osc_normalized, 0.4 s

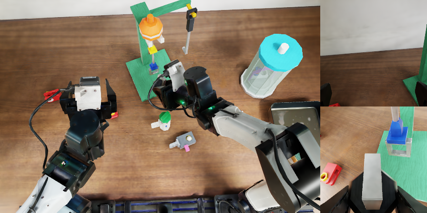R 362 -4 129, 56 62 -54, 59 -76 -27, 44. L 309 183 273, 97 13 -19, 10 -98 -16, 87. Camera -1 5 890, 36 0 -93, -4 -100 -1

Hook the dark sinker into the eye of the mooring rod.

[0.148, -0.185, -0.191, -0.046, -0.248, -0.054, 1.00, 0.000, 0.000, 0.000, 0.000, 0.000, 0.000, -0.86]
